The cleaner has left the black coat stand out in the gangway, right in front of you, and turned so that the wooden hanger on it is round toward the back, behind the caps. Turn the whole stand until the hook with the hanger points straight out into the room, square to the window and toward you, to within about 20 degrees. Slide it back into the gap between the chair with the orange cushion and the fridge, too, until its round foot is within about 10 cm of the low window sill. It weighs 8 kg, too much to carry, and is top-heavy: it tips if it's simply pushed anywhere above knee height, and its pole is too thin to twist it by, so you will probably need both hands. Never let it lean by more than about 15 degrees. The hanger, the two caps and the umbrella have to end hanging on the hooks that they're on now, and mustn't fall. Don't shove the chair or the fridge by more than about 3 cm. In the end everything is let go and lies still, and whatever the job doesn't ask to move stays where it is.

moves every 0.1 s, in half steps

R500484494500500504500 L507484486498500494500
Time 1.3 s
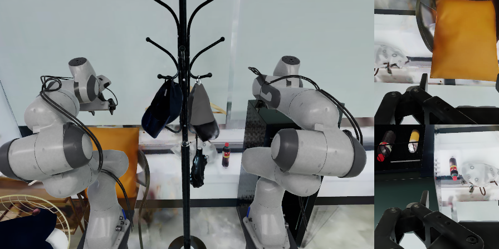C528 R600632526499587549400499501088e584589377 L394632524498589547400501495087e413588375

R498468490502500510500 L515468471497500488500
R495434478503500518500 L529438443495498476500
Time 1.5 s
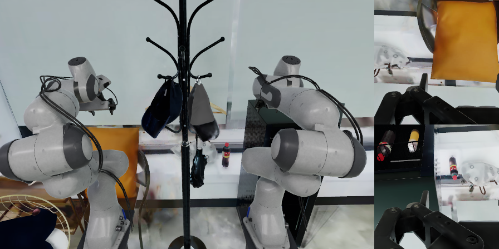C528 R601631526498587549400497501088e584590376 L395631523500589545400503495087e413589375

R493406468503498526500 L541408420493498466500
R486376461505498534500 L556378399492498456500
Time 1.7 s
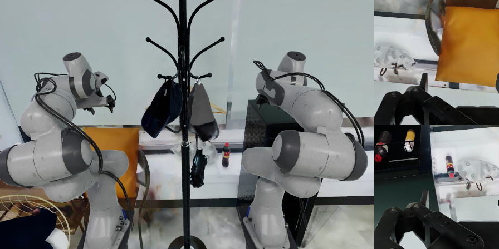C528 R601625524493586550400491502088e585591375 L397626517507590543401510494087e412592372

R482360457508496540500 L565362387492498450500
R478352457508496544500 L575354383490498446500
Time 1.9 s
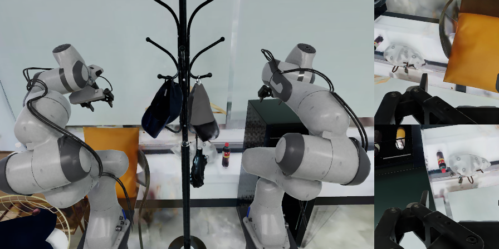C528 R600615522485584552402482502088e586593374 L401616509517589542403522493087e412596369

R474352459508494546500 L579352382488498444500
R470352465506496546500 L585352388485498441500
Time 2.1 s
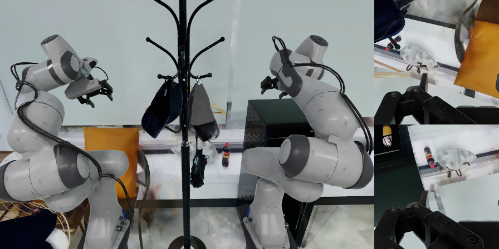C528 R599605519476580555404471500088e589594373 L407606500529587540407535491087e411598367

R467352469506496548500 L585354392485498439500
R463352478504496550500 L590354398483498439500
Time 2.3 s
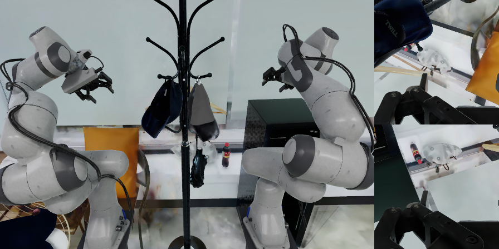C528 R596594517467575557408461498088e591594373 L414596493541583538413549489087e410600366

R459352482504496552500 L592354400483500437500
R454354492502496554500 L598352406481500435500
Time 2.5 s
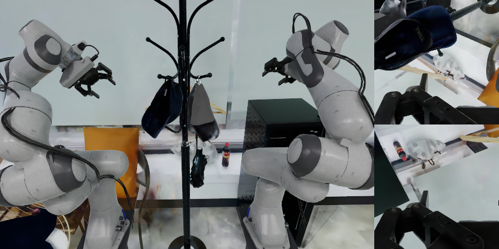C528 R593584515457569559414449496088e594594374 L421585486554576536422562487087e409600366

R450356500502496554500 L602354409481500435500
R442362513502496554500 L609358419479500433500
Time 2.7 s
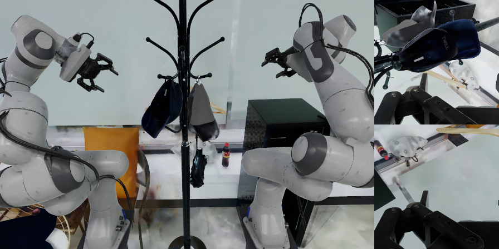C528 R589574515448561560422438494088e597593375 L429575480566567534434573484087e409601366

R437368523502496554500 L615364427479500433500
R426374537502498554500 L625372440479500433500
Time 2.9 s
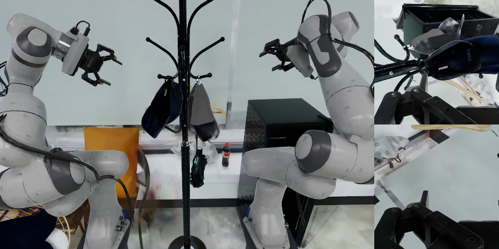C528 R584565516439552560431428492088e599592376 L437565475577555531448583480087e409602365

R418380554504498554500 L636380450479498435500
R401392572504500552500 L649396473481496437500
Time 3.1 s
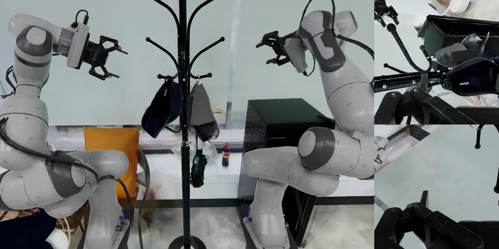C528 R578556519432542560442420490088e602590378 L448555471586543528463590476087e410603364

R388404587504500550500 L660412493483494439500
R374428602502500544500 L667438515484494447500
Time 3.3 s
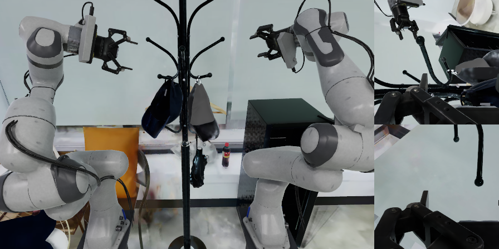C528 R570549525427532561452413487088e604587381 L460547470592530526477593473087e412605363

R367448610502500538500 L670456531486492453500
R373472610499502530500 L656476539488492464500
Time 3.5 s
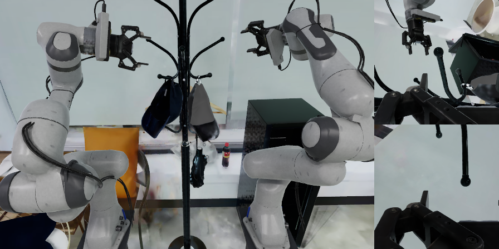C528 R560546532424524560460409486088e605583386 L474544473594520526488595470087e415606363

R382488603499502522500 L642488542491492472500
R404496588501502514500 L614496537493494482500
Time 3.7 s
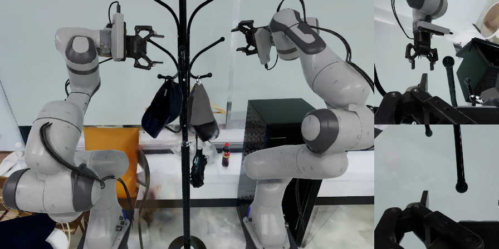C528 R551546540423521560465407488088e606579391 L485544475595515527494595468087e419607363

R419498574502502510500 L592498532495494486500
R442494557504500506500 L565496525496496490500
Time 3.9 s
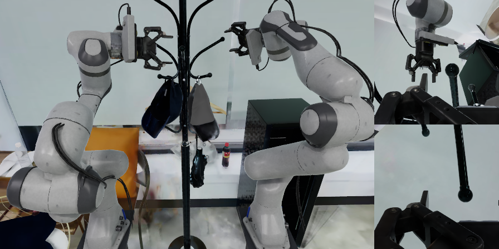C528 R545547545423519561467406488088e606576395 L492544477595513527497595468087e421607363

R458488542 L549494522496496494500
R477484527 L527494519
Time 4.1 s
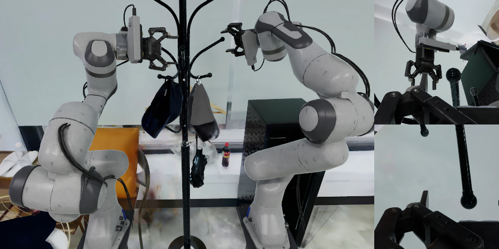C528 R542548547423519560468406488088e605575398 L496545478595512528497594467087e422607363

R489480517 L515490513
R494480510 L509488512
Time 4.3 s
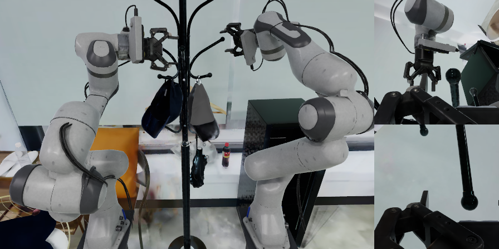C528 R541548548423519560468406488088e605574399 L496545479595512528498594467087e422607363

R496480508 L506486510
R496482508 L506486508
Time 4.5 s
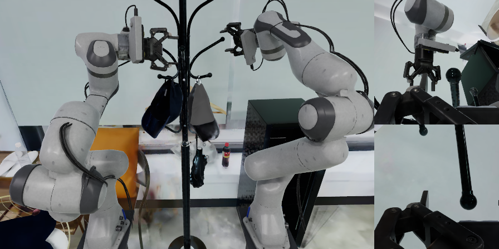C528 R541547548423519560468406488088e605574399 L496545479595512528498594467087e422607364

R496482508 L506486508
R494486506 L506488508
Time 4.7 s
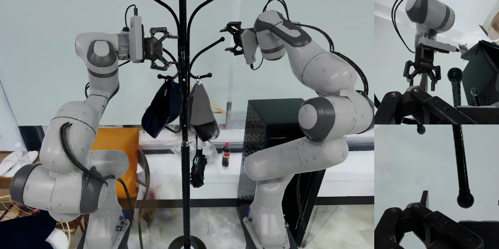C528 R541546549422518561468406487088e605574399 L497544479595511528499594466087e422606364

R494492506 L506490506
R496496504 L504494504
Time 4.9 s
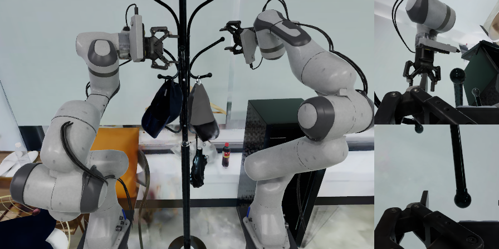C528 R541546549422517561469406486088e605574399 L497544480595511528499594466087e422606364

L502496502
hold
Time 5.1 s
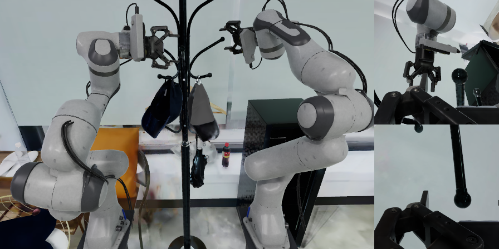C528 R540546549422517561468406486088e605573400 L497543480595511529499594466087e422605364

hold
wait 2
R494502506 L518502505
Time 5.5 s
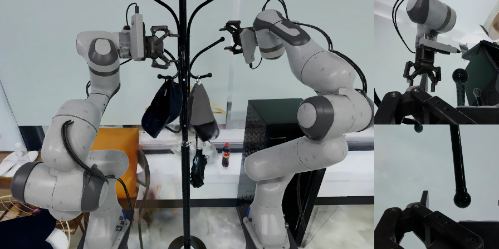C528 R540545549422517561468406486088e605573400 L497543480595511529499594466087e423605364

R489502517 L538504510
R489504517500500500460 L536504510500500500460
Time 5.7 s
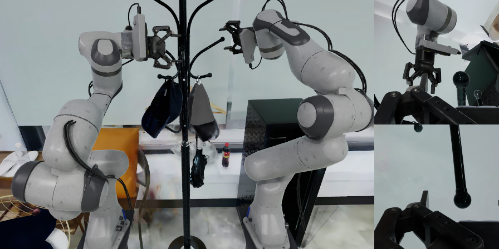C528 R540546550422517561469406486087e605573400 L500544480595511529499594466086e423605364

R491502514500500500460 L524502509502500500460
R494502508500500500460 L508500506502500500460
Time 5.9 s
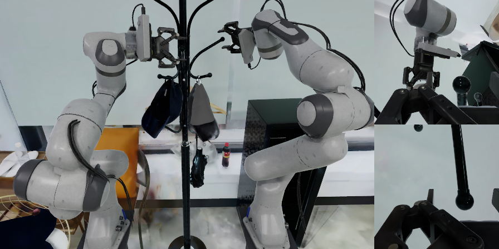C528 R539546551422517561469406486070e605573401 L502544481595511529499594465070e424605365

R498498504500500500460 L500498504502502500460
R500498502500500500460 L498498502502502500460
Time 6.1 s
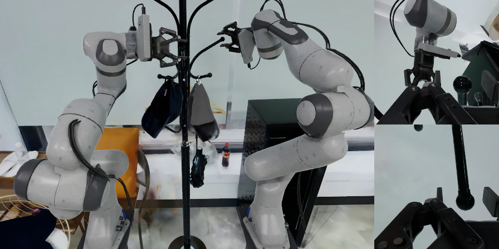C528 R539546551422517561469406486050e605572402 L502544481595511529499594465052e424605365

R500498500500500500460 L498498500502502500460
R500500500500500500460 L498498500502502500460
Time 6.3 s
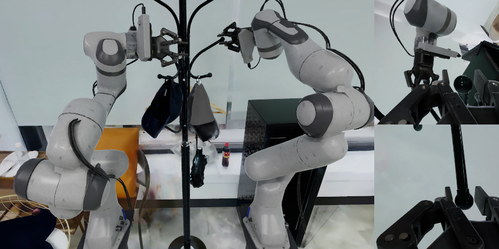C528 R539546551422517561469406486030e605572402 L502544481595511529500594465034e424604365

R500500500500500500466 L498498500502502500461
R500500500500500500476 L498500498502502500471
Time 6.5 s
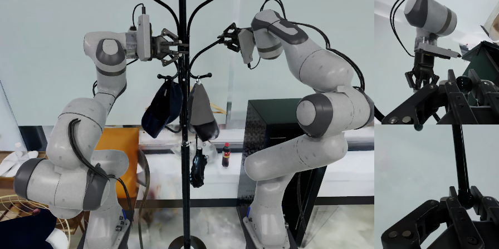C528 R539546551422517561469406486023e605572402 L502544481595511529499594465023e424604365

R500498500500500500478 L498500498502502500477
R500498500500500500478 L498500498502502500477
R500498500500500500478 L498500498502502500477
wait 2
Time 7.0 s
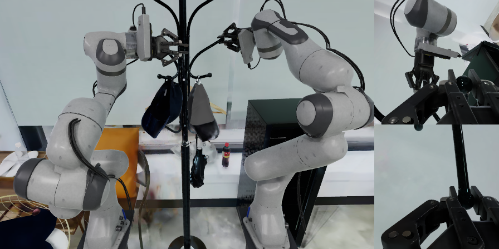C528 R539546551422517561469406486023e605572402 L502544481595511529499594465023e424604365

hold
hold
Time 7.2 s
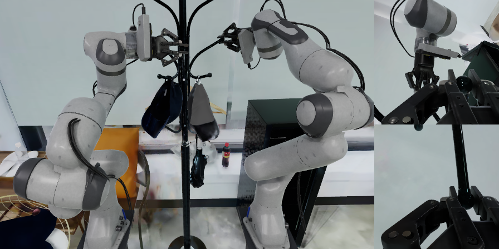C528 R539546551422517561469406486023e605572402 L502544481595511528499594466023e424604365

R510498498 L508498498
R522498497 L518498497
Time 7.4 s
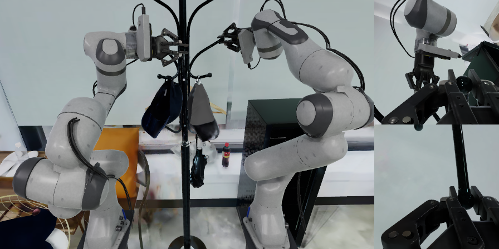C528 R539546551422517561469406486023e605572402 L502544481595511528499594466023e424604365

R548500492498502500490 L534496499500498502490
R571500487498504500490 L550496500500494504490
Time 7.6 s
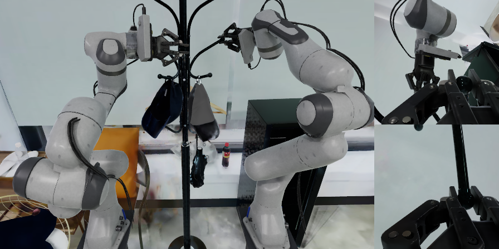C528 R540546551422517561469406486023e605572401 L503544481595511528499594467023e424604365

R599502482496508498490 L559494511500490508490
R623504479494512498490 L561494523499486512490
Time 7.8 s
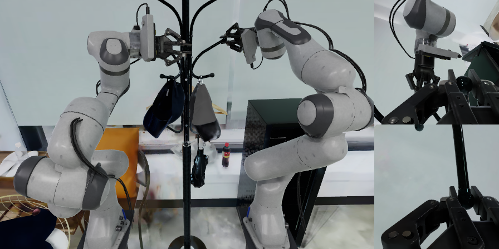C528 R543546551422517561469406487023e605573401 L507544481595512528498595468023e424603366

R625504480492518496490 L534492551499482518490
R621506483490522498490 L505492578499476522490
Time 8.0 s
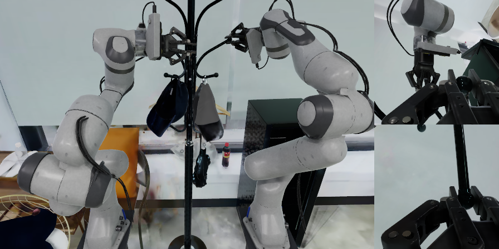C528 R549547551424519562467406488023e605574399 L510543483594515530495595469023e426602367

R599504486488528499490 L461492610499470526490
R579504484488530499490 L428492633501466526490
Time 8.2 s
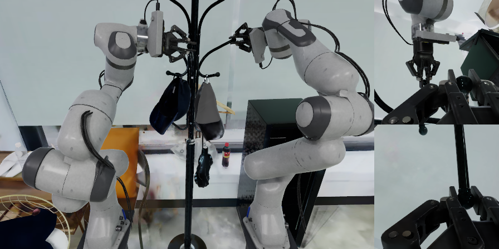C528 R554547551427521565466406492023e603574398 L508543488592520535491595470023e429599370

R557502483486532501490 L405492652503466528490
R537500482486532501490 L391494663505468528490
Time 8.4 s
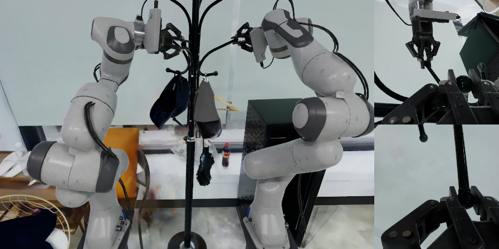C528 R556547552431523569465406497023e600574396 L501543498588524542487595472023e431595373

R517500481486534503490 L387494669507470528490
R503498480486534503490 L389494671509472528490
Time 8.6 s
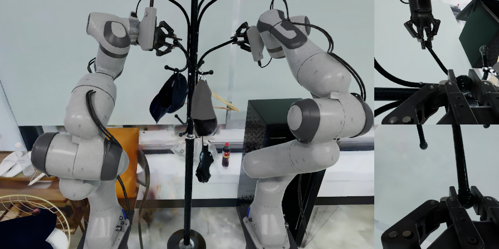C528 R555547552436525572465406502023e597574395 L493542509584528547483595474023e432590378

R489498478488536505490 L390494675511472526490
R477496477488534505490 L390494679511472526490
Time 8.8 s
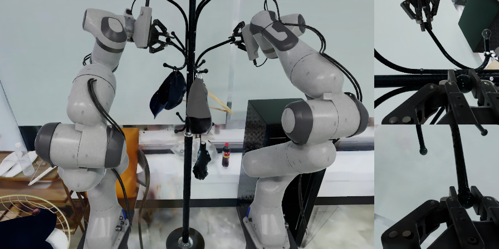C528 R552547552441527576466406507023e592574394 L484542519580530552479595476023e433585383

R459496474486532507490 L390496685513476521490
R447496474486528507490 L388496691515480521490
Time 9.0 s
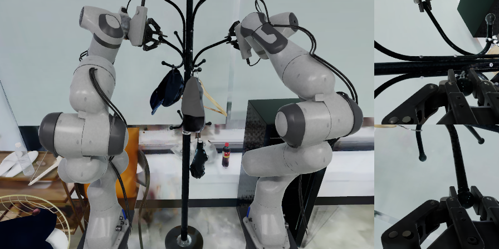C528 R547546552445529579467406512023e588575393 L475542531576532557477595478023e434580389

R433496475484522509490 L390496693517486519490
R421496477482518511490 L394496693517492519490
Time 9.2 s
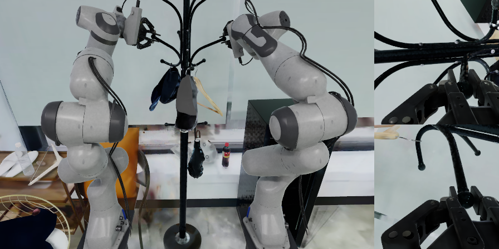C528 R542546551448530580469406515023e585575393 L469542540574532559475595480023e433576395

R500500500500500500490 L500500500500500500490
R500500500500500500490 L500500500
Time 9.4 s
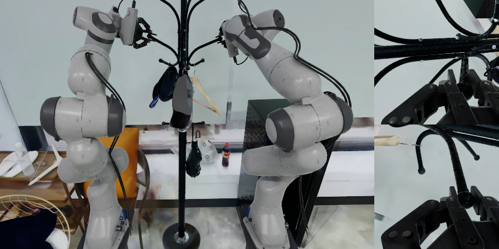C528 R538546550449531580470406517023e582575392 L464542544574532559475595481024e431573398

R514502501 L515500485
R512500501 L513500485
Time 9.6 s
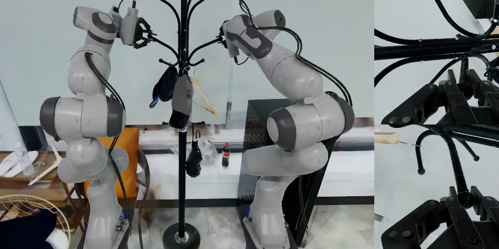C528 R538546550448531580470406517023e583575392 L464542544574532559474595481024e431573398

R512500501 L513500485
R512500501 L513500485
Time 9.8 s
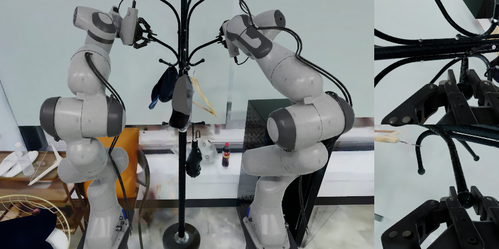C528 R538546550448531580470406517023e583575392 L464542544574532559474595481023e431573398

R512500501 L513500485
R512500501 L513500485
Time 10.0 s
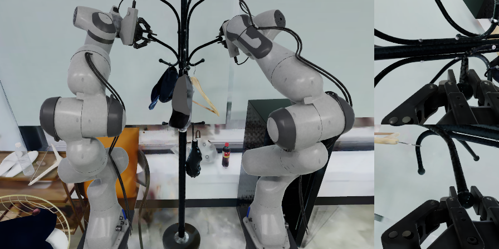C528 R538546550448531580470406516023e583575392 L464542544574532559474595481023e431573398

R512500501 L513500485
R512500501 L511500487
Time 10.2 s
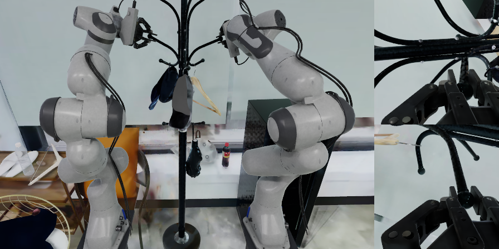C528 R538546550448531580470406516023e583575392 L465542543574532559474595481023e431574397

R510500502 L512500489
R508500502 L508500494
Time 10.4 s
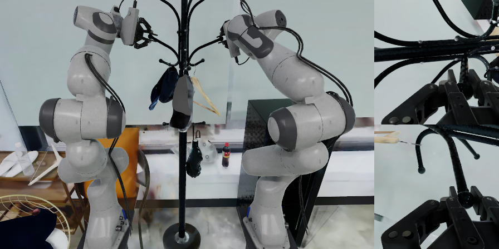C528 R539546550448531580470406516023e584575392 L465542542574532559474595481023e431574397

R506500502 L506500498
hold
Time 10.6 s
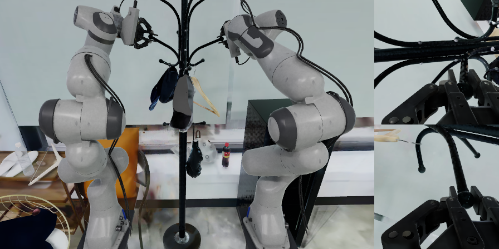C528 R539546550448531580470406516023e584575392 L466542541574533559474595480023e431574396

L502498504
L500498506
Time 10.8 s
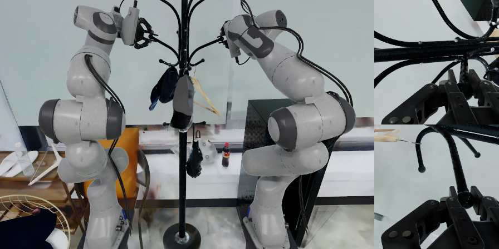C528 R539546550448531580470406516023e584575392 L466542541574532559474595480023e431574396

L500498506
L500498506
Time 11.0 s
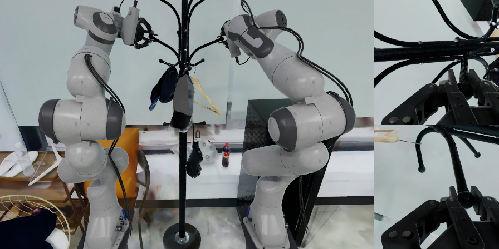C528 R539546551448531580470406516023e584575392 L466542541574532559475595480023e431574396

L500498506
L500498506
R500500500 L498498508
R498500498 L496498510
R488500495498502502490 L487500521502506500490
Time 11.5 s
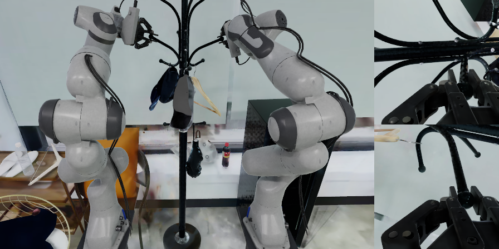C528 R539546551448531580470406517023e584575392 L466542541574532559475595479023e431574396

R480500491 L477500531502512498490
R463500484494504504490 L462500550502522498490
